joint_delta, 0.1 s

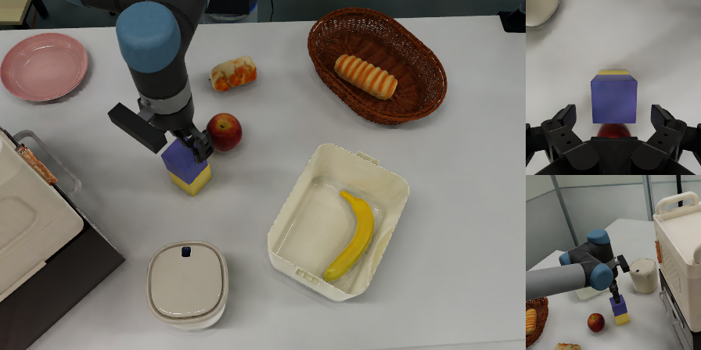R joints -194 -62 84 -111 -90 21, 673 -31 157, 0 0 -100, -58 -81 0, 85. Camera 1063 111 862, -43 1 -90, -2 100 2

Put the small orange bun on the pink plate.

R500498502499500500501
